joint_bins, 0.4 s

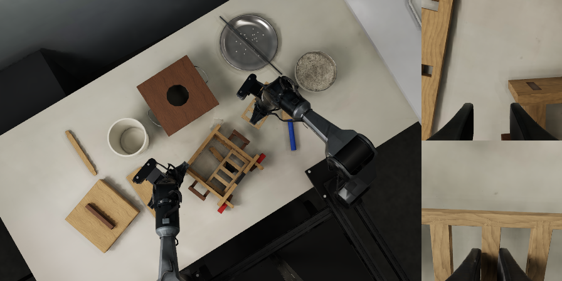R joints 12 110 -76 3 59 -14, 360 -218 81, 4 1 -100, 39 -92 0, 12. L joints -19 95 -67 3 58 -46, 306 156 120, 15 -2 -99, 31 -95 7, 26. Camera 247 52 1331, 8 -5 -100, -52 -86 0

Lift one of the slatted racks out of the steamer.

117 145 134 128 109 113 0 104 142 115 127 129 104 65
